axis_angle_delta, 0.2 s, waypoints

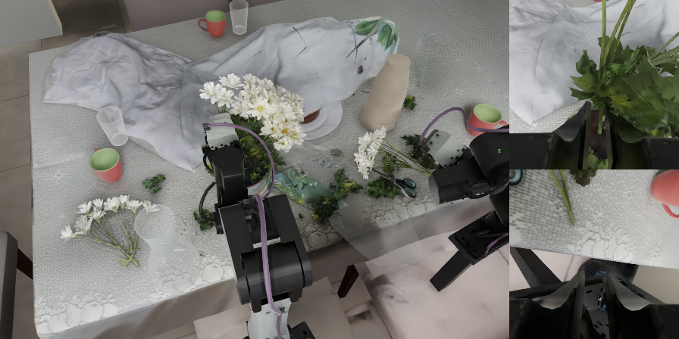R 113 -277 115, 54 -45 -71, 18 -76 62, 21. L 443 177 158, 94 -35 -5, -34 -93 17, 14. Camera -120 410 867, 52 -28 -81, -48 -88 0

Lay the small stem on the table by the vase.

right position: 0.0 0.0 0.0; rotation: -0.90 0.24 0.35 0.6; gripper: 2.2
left position: 0.0 0.1 0.0; gripper: 1.3
